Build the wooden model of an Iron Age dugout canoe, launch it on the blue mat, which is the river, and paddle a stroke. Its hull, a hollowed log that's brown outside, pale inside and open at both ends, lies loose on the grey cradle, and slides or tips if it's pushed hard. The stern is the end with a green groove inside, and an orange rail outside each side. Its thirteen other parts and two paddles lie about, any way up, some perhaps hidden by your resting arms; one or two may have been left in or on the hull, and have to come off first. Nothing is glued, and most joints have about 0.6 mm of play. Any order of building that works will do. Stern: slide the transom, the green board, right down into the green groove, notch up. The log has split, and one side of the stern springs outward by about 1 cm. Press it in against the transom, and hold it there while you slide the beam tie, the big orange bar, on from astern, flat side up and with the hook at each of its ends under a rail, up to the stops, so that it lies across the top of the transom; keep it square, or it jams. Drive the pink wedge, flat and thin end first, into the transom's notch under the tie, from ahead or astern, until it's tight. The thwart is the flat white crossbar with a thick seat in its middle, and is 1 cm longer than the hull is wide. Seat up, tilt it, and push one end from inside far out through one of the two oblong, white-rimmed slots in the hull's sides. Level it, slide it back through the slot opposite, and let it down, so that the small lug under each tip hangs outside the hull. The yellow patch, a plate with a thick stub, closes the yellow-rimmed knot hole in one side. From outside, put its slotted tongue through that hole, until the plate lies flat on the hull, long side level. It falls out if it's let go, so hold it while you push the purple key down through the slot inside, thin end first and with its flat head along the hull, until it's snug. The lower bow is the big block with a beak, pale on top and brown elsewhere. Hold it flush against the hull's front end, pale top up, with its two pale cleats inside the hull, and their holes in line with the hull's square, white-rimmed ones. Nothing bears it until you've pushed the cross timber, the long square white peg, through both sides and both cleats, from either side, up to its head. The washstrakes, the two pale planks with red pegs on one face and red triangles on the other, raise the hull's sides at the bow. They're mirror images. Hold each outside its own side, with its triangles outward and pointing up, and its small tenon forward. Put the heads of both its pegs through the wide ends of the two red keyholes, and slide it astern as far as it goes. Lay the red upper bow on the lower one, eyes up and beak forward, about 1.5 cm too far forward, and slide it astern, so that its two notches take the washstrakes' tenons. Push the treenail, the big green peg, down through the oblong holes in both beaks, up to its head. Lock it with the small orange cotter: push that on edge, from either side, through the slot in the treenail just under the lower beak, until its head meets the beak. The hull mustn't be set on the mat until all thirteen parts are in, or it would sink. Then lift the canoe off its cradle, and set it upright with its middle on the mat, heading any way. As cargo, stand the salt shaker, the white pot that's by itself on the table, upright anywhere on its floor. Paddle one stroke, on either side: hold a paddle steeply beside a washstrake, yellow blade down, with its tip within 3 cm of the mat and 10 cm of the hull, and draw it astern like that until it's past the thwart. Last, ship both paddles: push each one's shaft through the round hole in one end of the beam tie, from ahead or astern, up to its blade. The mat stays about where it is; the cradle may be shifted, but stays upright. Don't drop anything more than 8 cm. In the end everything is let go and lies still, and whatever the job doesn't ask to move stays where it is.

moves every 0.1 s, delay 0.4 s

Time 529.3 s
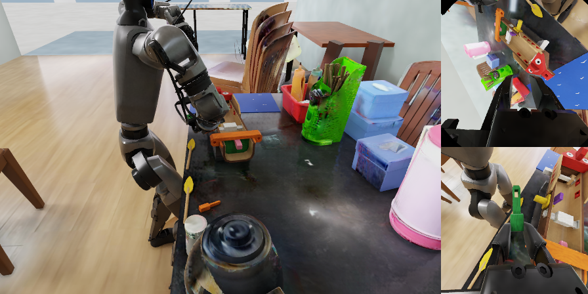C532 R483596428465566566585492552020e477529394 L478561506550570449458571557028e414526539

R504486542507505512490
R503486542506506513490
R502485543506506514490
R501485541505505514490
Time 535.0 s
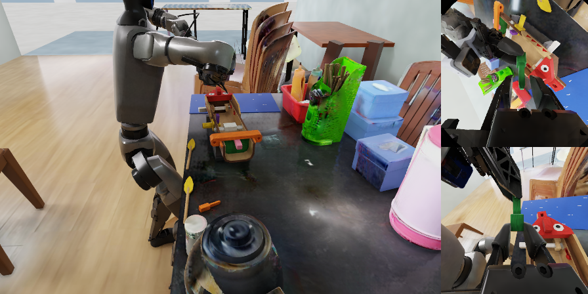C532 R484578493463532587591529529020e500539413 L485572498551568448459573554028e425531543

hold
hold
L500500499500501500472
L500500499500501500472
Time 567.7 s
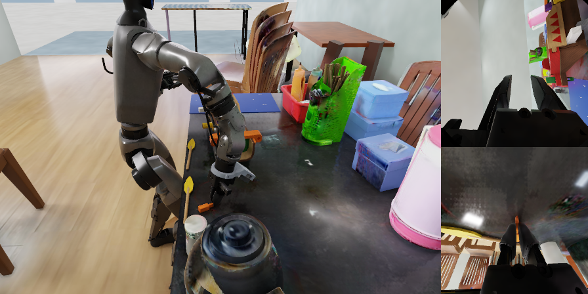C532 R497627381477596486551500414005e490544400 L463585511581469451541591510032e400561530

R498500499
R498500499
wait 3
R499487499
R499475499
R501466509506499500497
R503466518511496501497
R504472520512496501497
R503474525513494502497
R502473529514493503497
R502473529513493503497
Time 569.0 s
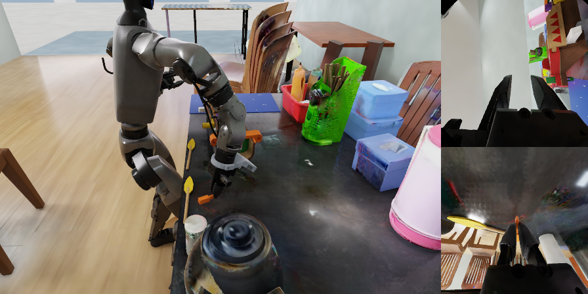C532 R497620382478597488549501413005e488539399 L463585511581469451541591510032e400561530

R501475531512493504497
R501476534512493505497
R502476535512492505497
R503477536511492505497
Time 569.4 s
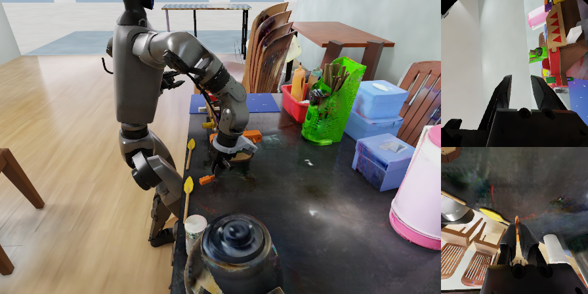C532 R498609391475597505553518417005e483532396 L463585511581469451541591510032e400561530

R505478538511492504497
R506479540511493504497
R508480542512493503497
R509481542512493502497
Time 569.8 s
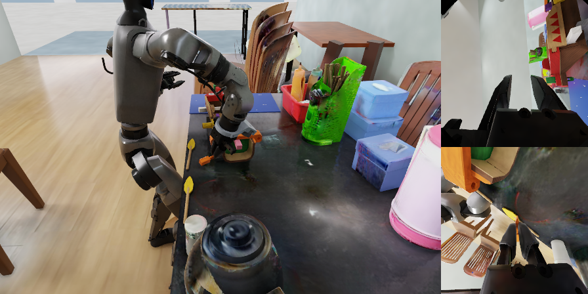C532 R497601402467593517557534425005e482530396 L463585511581469451541591510032e400561530

R510481543512493502497
R507486531508495501497
R508486532510496500497 Le497502496
R510485536512496499497 Le497503496
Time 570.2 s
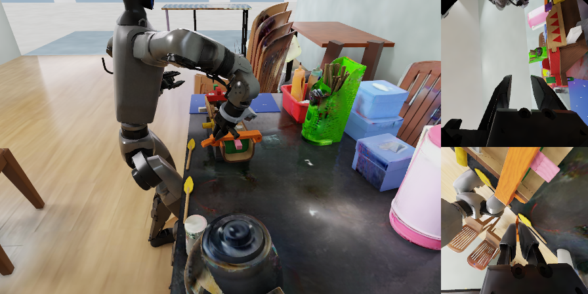C532 R497595415460588526559547434005e484530398 L463585511581469451541591510032e400561530

R512483545515494499497
R511482547516494499497
R510482547517494499497
R510483544517494499497
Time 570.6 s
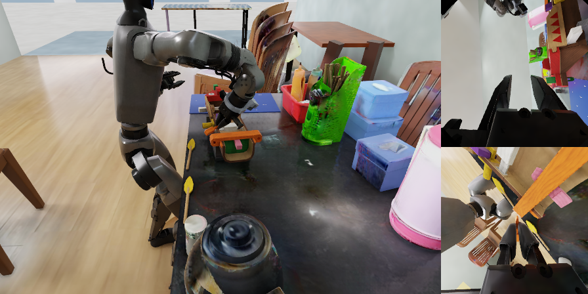C532 R499591425455584532560554442005e488530400 L463585511581468451541591510032e400561529

R509483545518493498497
R509482547519493498497
R507483541517494497497
R506483542519494497497
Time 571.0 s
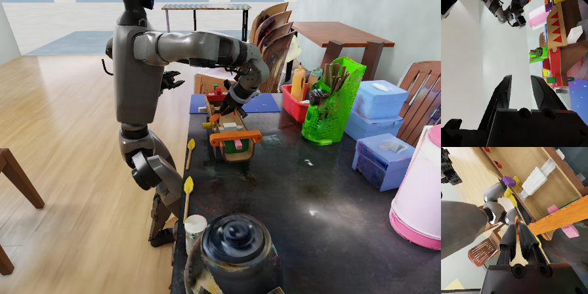C532 R501587438451577541562564454005e492532404 L463584511581468451541591510032e399562529

R504483544521493497497
R503486537517494498497e508510510
R503486537518494497497e507511509
R502484541521494497497
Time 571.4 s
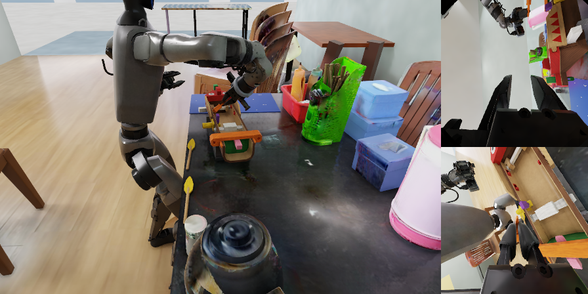C532 R503584451448569551564571470005e496533409 L463585511581469451541591510032e399562529

R501483547525493495497
R498482547527493497497
R496482546527494497497
R494482545527495497497
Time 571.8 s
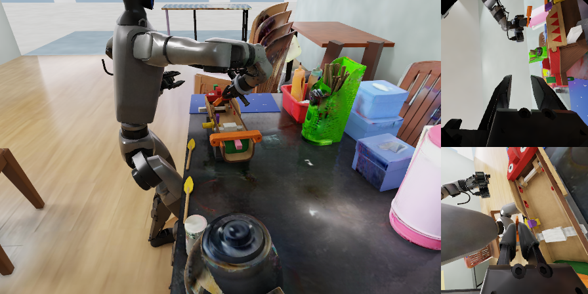C532 R502583460444559558563576483005e499537411 L463585511581469451541591510032e399562529

R492481543527496497497
R491480542528497497497
R490479540528498498497
R489477538529500499497
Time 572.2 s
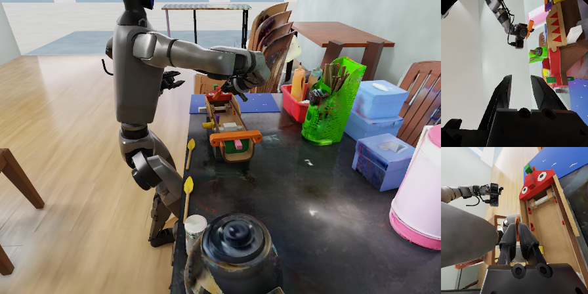C532 R501582475440542568564576510005e501543416 L463585511581469451541591510032e399562529

R488474536529501500497 L506493499493501502500
R487472534528502500497 L512487498486503504500
R487470531528503500497 L515481497480504504500
R487468528528504501497 L515480496479505504500
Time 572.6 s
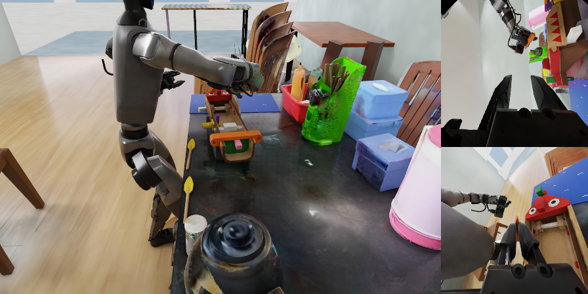C532 R497581487438523575563571530005e501550419 L463585511581469451541591510032e399562529

R488466524528505503497 L512481497478506504500
R488464522527506503497 L510482498478507504500
R491462517526508504497 L508486498478507504500
R492461514525508505497e488522505 L506489498479507503500
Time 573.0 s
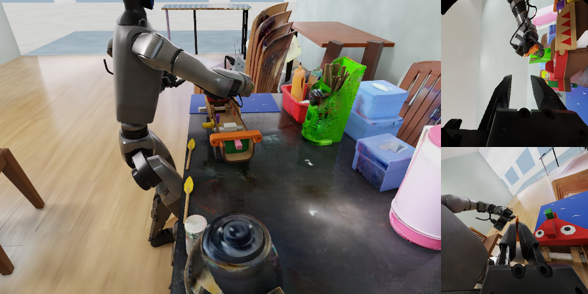C532 R492577497441500581562563546005e500558422 L467581511581465453537593496032e401561530

R496467509519506503497e491516504 L504493499485505502500
R497469507517505502497 L503495500487504502500
R498472504515505500497 L503495500487504501500
R495472504516504502497 L504495500487504500500
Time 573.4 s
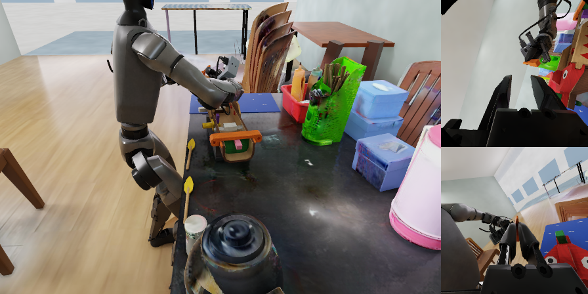C532 R487571503449475582563555555005e496566423 L470576510579458456532590470032e403562532

R497475503513503501497 L503496500490503500500
R498479502510502499497 L503495501487504501500
R499483501507501498497 L505493501483505500500
R498485501505500498497 L504494501486504500500
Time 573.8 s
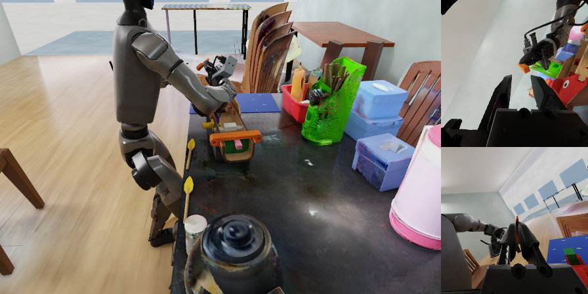C532 R486566505458460581563551558005e493571424 L471574509578453458528585455032e405563532

R498486501505499498497 L504494501486504500500
R498486500505499498497 L504493502485505500500
R498486500505499498497 L505493502486504499500
R498486500505499498497 L503496502491502499500e503507497
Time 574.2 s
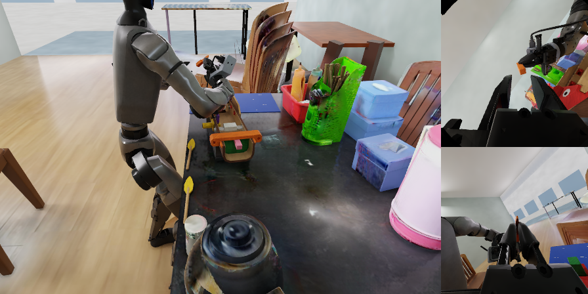C532 R486563505461455580564549559005e492573425 L472573509576447462525578442032e408566532

R498486500505499498497 L501498501496500499500
R498486500505499498497 L501497502
R498486500505499498497 L501498501
R498486500505499498497
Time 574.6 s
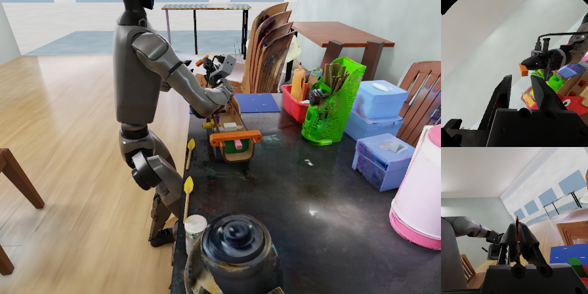C532 R486563506461454580564549559005e492573425 L474572509574442466521568430032e410568532

R499489500504499498497
R499493500
R500496500
R500498500
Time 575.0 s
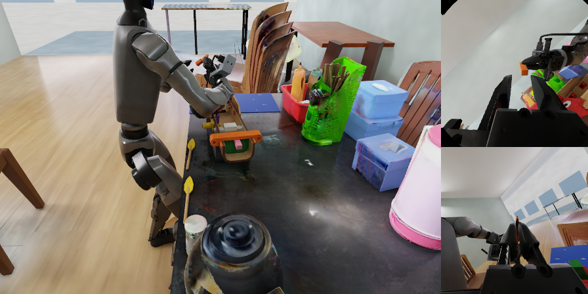C532 R486562506461453579564548560005e492573425 L474571509574441468522566429032e410569531

R500498500
R500498500
R500498500
R500498500
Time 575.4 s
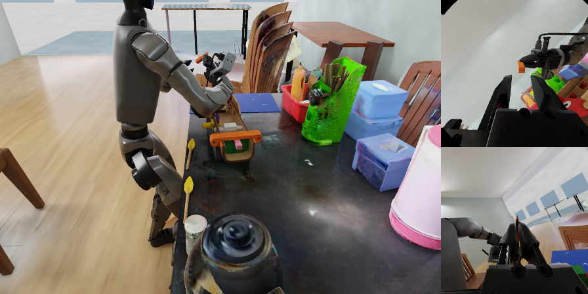C532 R486561506460452578564546561005e492573425 L474571509574441468522566429032e410569531

R500498500
hold
hold
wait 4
L506496497503503503500
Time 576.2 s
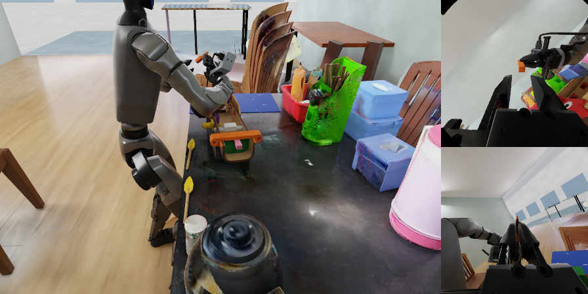C532 R486560505459452578564545562005e492572425 L474571509574441468522566428032e410568531

L513492494506505506500
L518488491507507508500
L519488490506507509500
L515491492503504507500
L510494495501501504500
L506497497
L504498498
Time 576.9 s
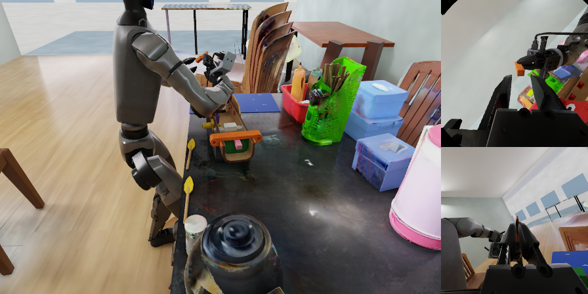C532 R486560505459452577564545562005e492572425 L478568507575449458513573433032e412566534

L503498498
L502499499
hold
hold
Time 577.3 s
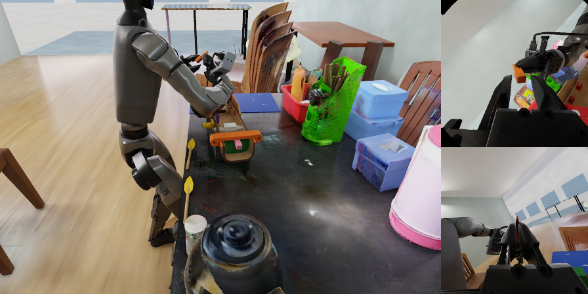C532 R486560505459452577564545562005e492572425 L482566506576453456507575434032e413564536

hold
L501500500500500499468
L501500500500500499468
L500501499500500500481
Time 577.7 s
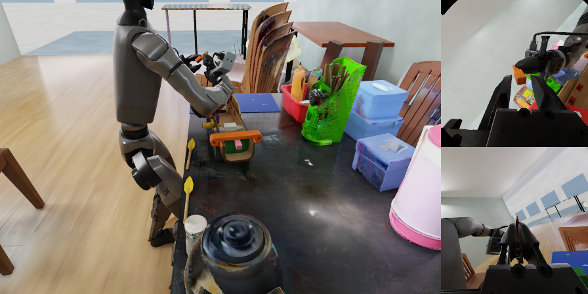C532 R486560505459452577564545562005e492572425 L482566505576453455507575434032e413564536

L499502498501501501484
L499502498501501501484
L499502499501501501484
L499502499
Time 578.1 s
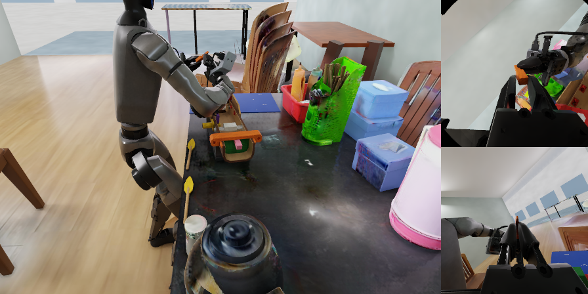C532 R486560506460452578565545561005e492572425 L482565506576452457509574433017e414564536

L499502499
L499502499
L499502498
L500502499
L500502499
L500502499
L500502499
L500502499
L500502499
L500502499
L500502499
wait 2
R499500500500500500515
R499500500500500500515
R500499500500500500511 L500500500500500500486
R502501501 L500495503498498498488
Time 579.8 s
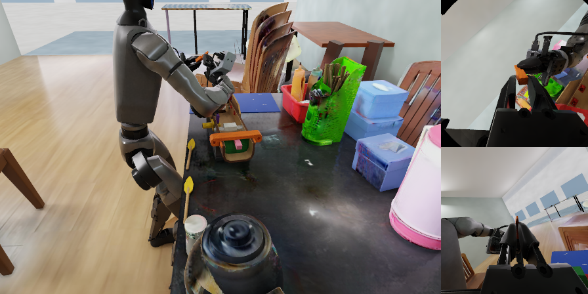C532 R486560506460452578565545561005e492572425 L482565506576452456509574433017e414564536

R503501501 L500495502498499498488
R503501501 L500496502498499498488
R503501501 L500496502
R507506493 L500496502
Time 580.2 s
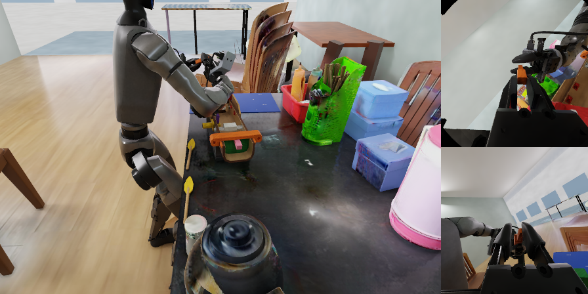C532 R485560505459451577564545563018e492572426 L482567505576455454505576435013e414564536

R511511485 L500496502
R514515479 L500495502
R516515478 L500496501
R513509485500505493500 L500497501
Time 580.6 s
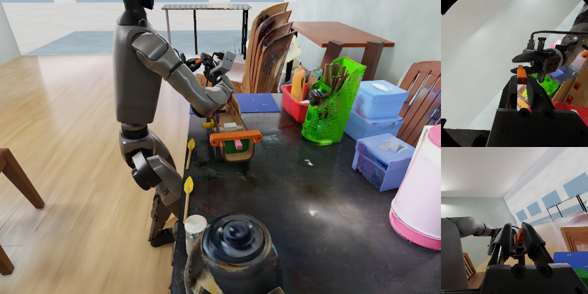C532 R485560505458451577564544563018e492572425 L482567505577455454506576435013e414564536

R509504492500508486500 L500497501
R506502497499509479500 L500497501
R504502498499509478500 L500497501
R505502500499508478500 L500497501
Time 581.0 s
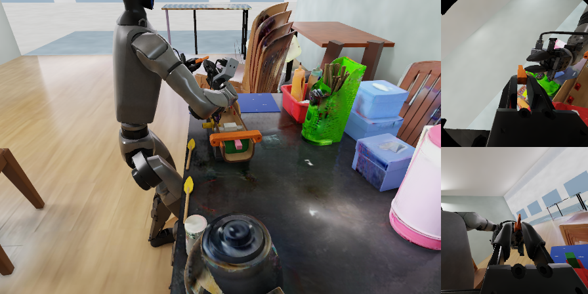C532 R488564499457452577564544563018e491572422 L482567505576454455506575434013e414564536

R506502501499508477500 L500497501
R507503502498507477500 L500498500
R507504501498506477500
R507504502498504477500
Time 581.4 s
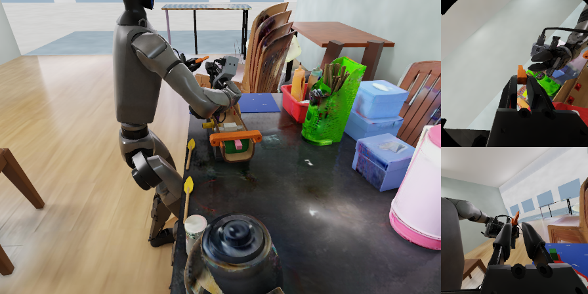C532 R489565497455462581576530557018e492570419 L482567505576454455507575434013e414564536

R508504502497504477500
R509505503497503477500
R509505502496503477500
R508504502497502477500
